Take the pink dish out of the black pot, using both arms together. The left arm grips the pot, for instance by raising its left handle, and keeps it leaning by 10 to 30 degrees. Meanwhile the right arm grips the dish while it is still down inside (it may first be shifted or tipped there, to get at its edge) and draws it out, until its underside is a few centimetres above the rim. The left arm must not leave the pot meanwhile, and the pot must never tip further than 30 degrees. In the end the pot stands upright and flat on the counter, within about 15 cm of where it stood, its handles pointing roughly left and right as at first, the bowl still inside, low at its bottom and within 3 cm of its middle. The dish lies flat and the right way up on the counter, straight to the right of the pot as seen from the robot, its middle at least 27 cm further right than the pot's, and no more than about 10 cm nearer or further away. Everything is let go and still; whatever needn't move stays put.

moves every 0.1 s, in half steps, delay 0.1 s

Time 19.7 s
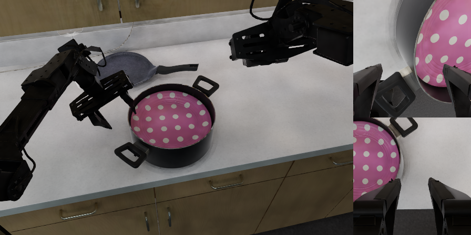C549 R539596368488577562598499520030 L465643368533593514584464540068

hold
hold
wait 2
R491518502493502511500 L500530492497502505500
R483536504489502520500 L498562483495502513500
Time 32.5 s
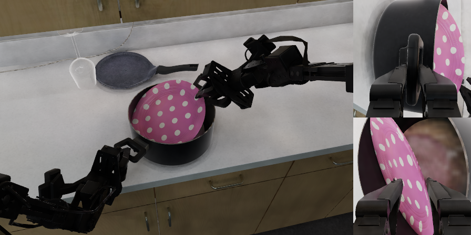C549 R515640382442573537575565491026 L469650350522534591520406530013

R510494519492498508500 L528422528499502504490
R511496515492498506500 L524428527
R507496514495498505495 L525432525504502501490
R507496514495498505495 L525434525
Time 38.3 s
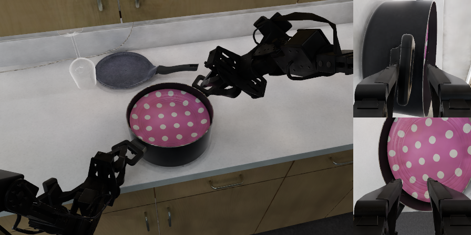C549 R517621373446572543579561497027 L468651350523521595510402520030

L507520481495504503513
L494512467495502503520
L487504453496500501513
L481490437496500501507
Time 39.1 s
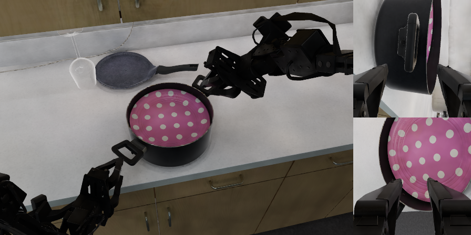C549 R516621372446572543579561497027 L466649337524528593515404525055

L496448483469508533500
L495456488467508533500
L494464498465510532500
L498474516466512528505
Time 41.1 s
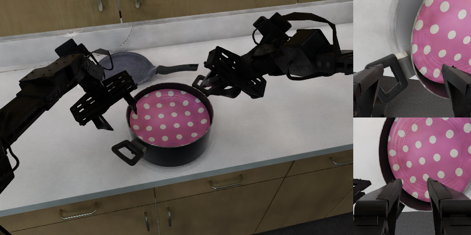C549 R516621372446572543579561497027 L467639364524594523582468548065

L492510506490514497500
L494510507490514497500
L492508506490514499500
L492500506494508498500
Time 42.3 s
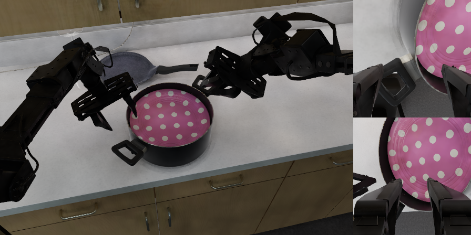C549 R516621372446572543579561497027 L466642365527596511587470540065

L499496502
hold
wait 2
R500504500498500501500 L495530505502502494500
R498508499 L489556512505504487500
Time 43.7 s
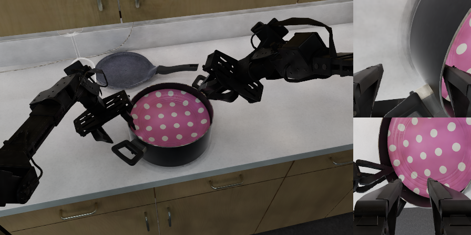C549 R515624371444573540578563495027 L464659367531594513586466538066

R500518508 L459500475491496520500
R499516510497500503500 L465502485495498511500
R500518508495500503500 L486508498497498505500
R502518509495500503500 L504512507497496503500
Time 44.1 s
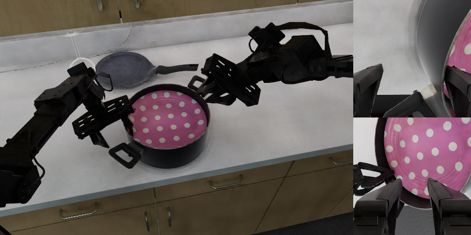C549 R514626371442573537577564494027 L462659364523597510589475539067

R500518508497500503500 L512520511
R502518509497502503500 L520526511
R501514511 L517522505
R502512509497500503500 L516522500
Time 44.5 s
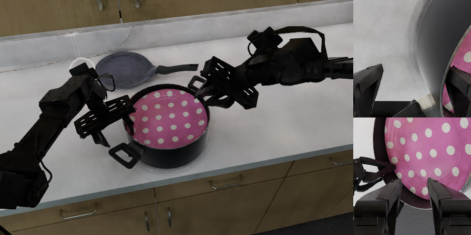C549 R513628371441573536576565492027 L462662366521597509588477541066

R502512509 L513522497
R502512509 L511522499
R503508511 L511520499
R504506509 L511520497
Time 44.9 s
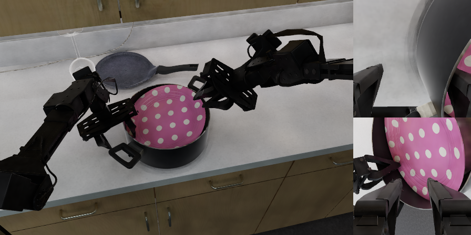C549 R513630371440572534575566492027 L462665367521597509588477541066

R504504509 L509520498
R504504509 L511520499
R504504509 L507516498
R504504507 L507510498
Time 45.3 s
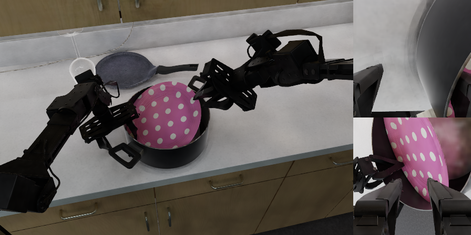C549 R513630371440572534575566492027 L463667367522597509588477541066

R501502504 L507504498
L507504498
L505506497
L505506495
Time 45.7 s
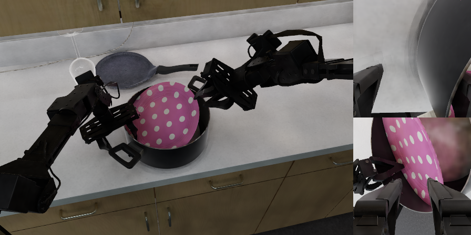C549 R513631372440572535575566492027 L463668367521597509588477541066

L505504497
L507502498
L505504497
hold
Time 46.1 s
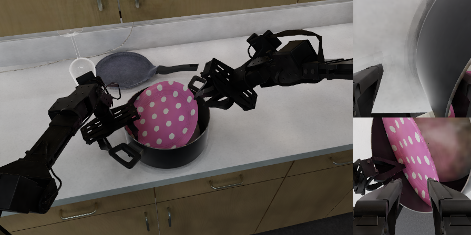C549 R513631372440572535575566492027 L464668366521597509588477541066

hold
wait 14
R512518501503498503500
R524540504509498506500
R512550509505502505500
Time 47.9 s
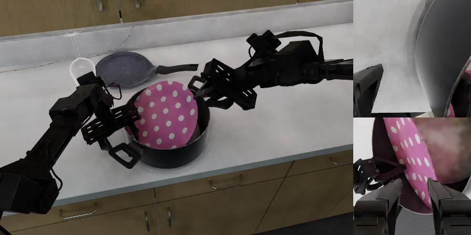C549 R513631373439570536574567496027 L464668366521597509588477541066

R495552511497506503500
R472548511
R459544516
R452542519
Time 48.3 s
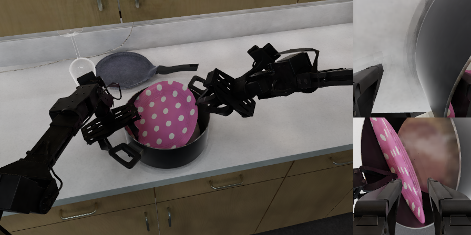C549 R514640376438569537573568494027 L464668366521597509588477541066

R452542519
R468526512 L502470501
R481512503 L504440501
R492500500 L505418505
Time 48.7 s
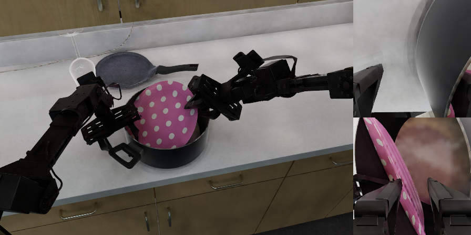C549 R508646378438569537573568494027 L464668366521597508588478542066

R494498498 L507396512
R494498498 L509386515506500500500
R496500499 L505388514506500500500
L499398510515488500500
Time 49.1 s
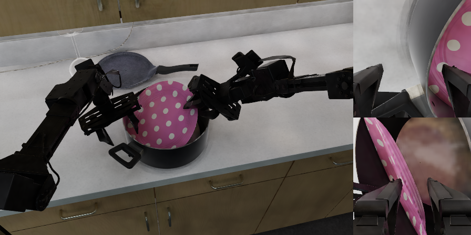C549 R507646379438569537573568494027 L465659365521598506588479542066

R500500500 L488406505521474499500
R501502498 L488424489527466499500
R502504499 L489446470529466499500
R502504499 L494468453530468497500
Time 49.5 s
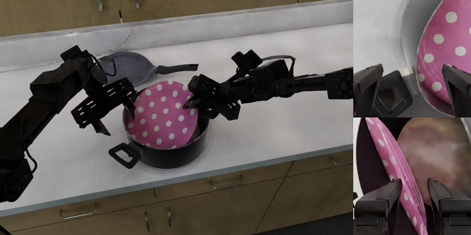C549 R507646379438569537573568495027 L464646365519597517582475551066

R504506499 L496478445532470496500
R504504499 L499482442534472494500
R506504500 L497486439535474493500
R506504500 L495486439535478491500
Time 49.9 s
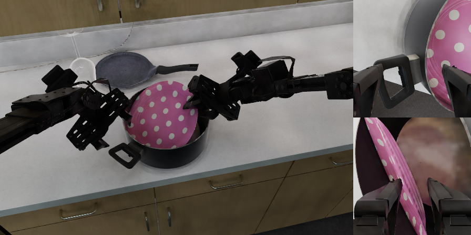C549 R507646379438569537573568495027 L463643356516590540569461561066

R506502500 L493490438535478491500
R505502497 L495492439536480489500
R504502499 L498492437536484487500
R504502499 L498494435537488485500
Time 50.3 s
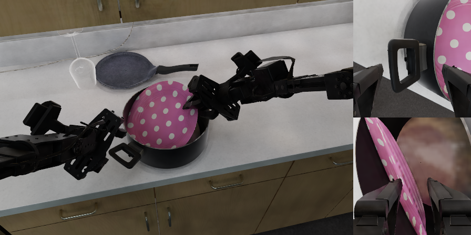C549 R507646379438569537573568495027 L463642346515578561556443560066

R504504499 L494498434536486482500
R504502499 L493502438533486477500
R504504499 L497506441533488477500
R504502499 L498516458531490475500
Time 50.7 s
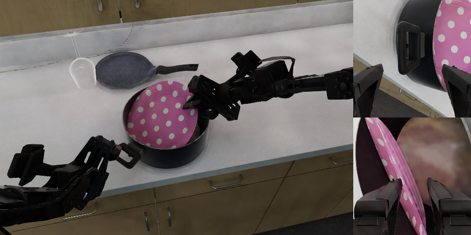C549 R507646379438569537573568495027 L463641336517560578542424550066

R502502499 L501532471529492476500
R502502499 L500546485524494477500
L500548492520496480500
L499546496514496485500
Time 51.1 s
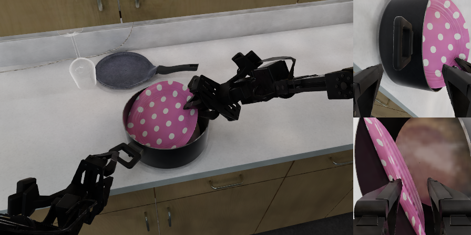C549 R507647379438569537573568495027 L464643334521541589526410535066

L497532497508498492500
L497528497506498493500
L496526499506498491500
L496528499508498492500
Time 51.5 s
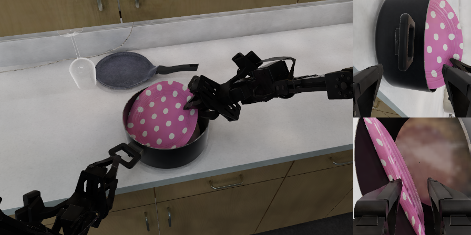C549 R507647378438569537573568495027 L465647335523532592519406528066

L494528498508498492500
L494528498508498492500
L492524498506498493500
L488520497
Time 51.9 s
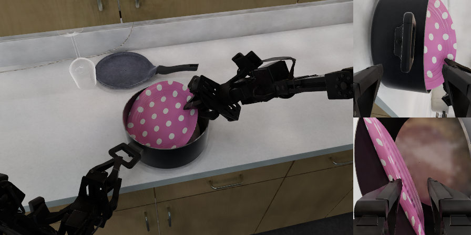C549 R507647378438569537573568495027 L466649336525524594512403521066

L487516493
L487514493
L487514493
L488516491
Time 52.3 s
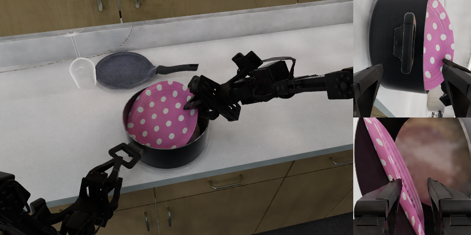C549 R507647378438569537573568495027 L466650337525522594511403520066

L490514491
L494508492
L497506495
L499504496
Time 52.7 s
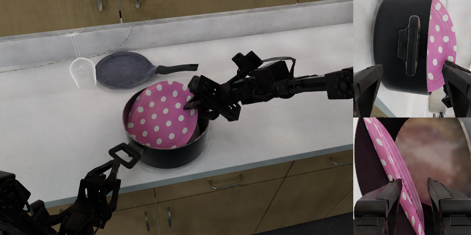C549 R507647378438569537573568495027 L465651336524523594511403521066

L499504496
hold
hold
hold
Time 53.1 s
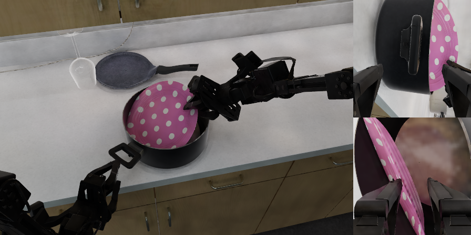C549 R507647378438569537573568495027 L465651336524524594511403521066

hold
L498496522502498501500
L495494544502496501500
L498500555
L502506556
L508508550502500501491
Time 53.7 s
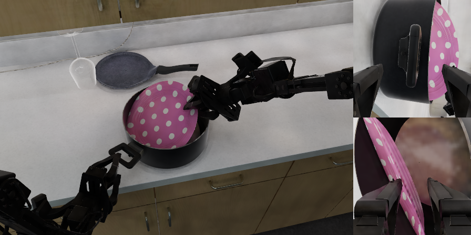C549 R507647378438569537573568495027 L464652341523524594511403522066

L509510544502500501491
L505504530502500501460
L503498519502500501460
L501492513502500501460
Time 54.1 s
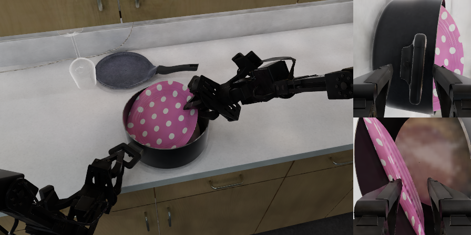C549 R507647378438569537573568495027 L465655347523524594511403522044

L499494510502498501475
L501502504500500500488
L498500506500498500487
L499500504500498500487
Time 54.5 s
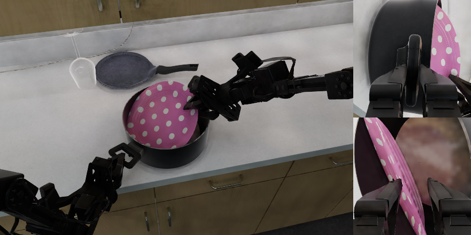C549 R507647378438569537573568495027 L466653348523523595512403521013

R503498503 L504484509502500501490
R505498503498500501500 L507468514506500502490
R508492510492500506500 L512448518498500508490
R511488519487500511500 L516428525493500511490
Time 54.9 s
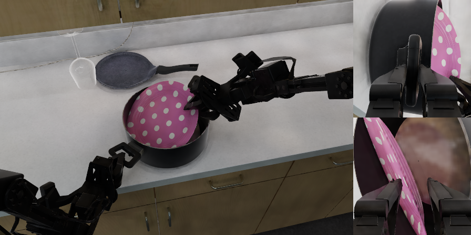C549 R507647378438569536572569494027 L466653348522525594514403522013

R510488519492500508500 L517432521497502505490
R511490521492500508495 L523428522498502506490
R505490520491500510495 L525426523498502506490
R505488520489498510500 L525422525498504506490
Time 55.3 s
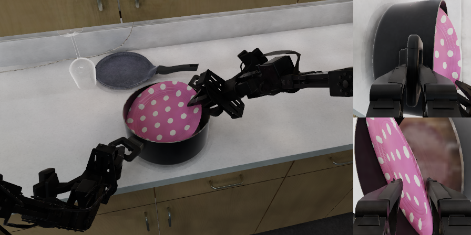C549 R509646380434568531569572488025 L466649350519535592520407531013

R508492518494500507500 L523430524
R506490516494500507500 L523434522505504503490
R506492516494500507500 L523436522505502503490
R506492516494500507500 L527434523506502502490
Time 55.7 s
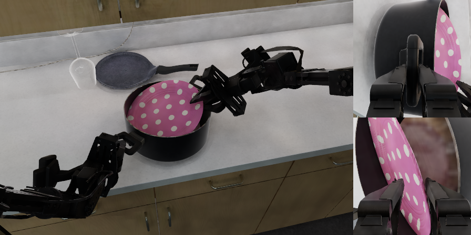C549 R511645382431567527566574484023 L467646352517541590524410536012

R504490516495500505500 L527434523508504500490
R504492516497500505500 L525436523508504500490
R504492516497500505500 L523438522508504500490
R506492518494500507500 L525436523508504500490
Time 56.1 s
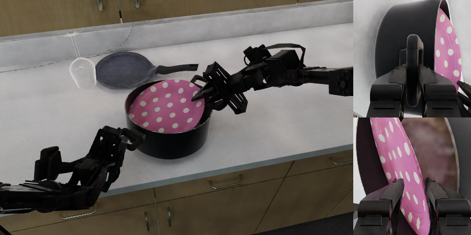C549 R512645383429566524563575481023 L468643353516544588526412539012

R504492516497500505500 L524440521511504499490
R503492511 L522444518511504499490
R500492508 L521448516513504497490
R500492508 L521448516513502497490
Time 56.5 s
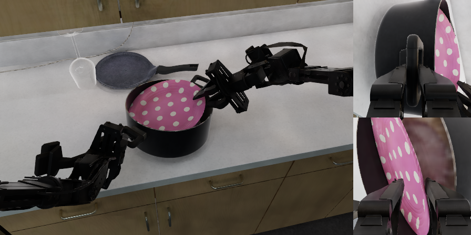C549 R513644384428565522562576479023 L468642353516546587527413541012

R500492508 L521446516513502497490
R498494508 L520446518513504497490
R498494506 L514454516511502497490
R501496504 L507464514509500496490
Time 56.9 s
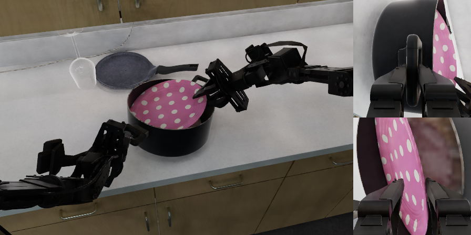C549 R512644385427565522562576479023 L470639354517544588527412539012

L500478508507500498490
L497486505
L495488505
L497492503
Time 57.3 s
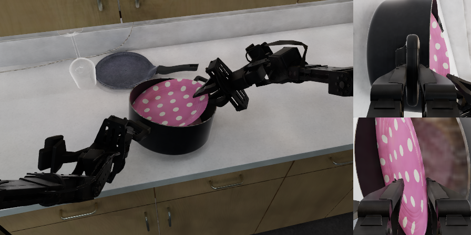C549 R513643385427565523561576479023 L472637355518542589527411536012

L495496503
L496498501
L496498501
L496498501
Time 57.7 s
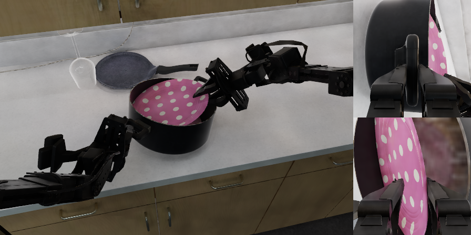C549 R513643385427565523561576479023 L472636355519541589527410535012

L496502501
hold
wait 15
R501504498500500500489
R505508497498500499489
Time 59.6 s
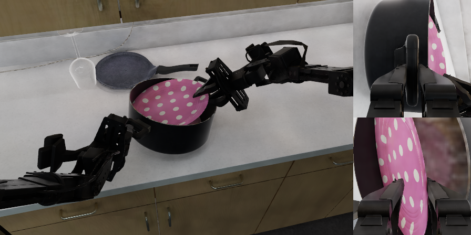C549 R513643385427565523561576479021 L472636355519541589527410535012

R503506497500500500481
R503508497500500500486
R505504497
R502502499
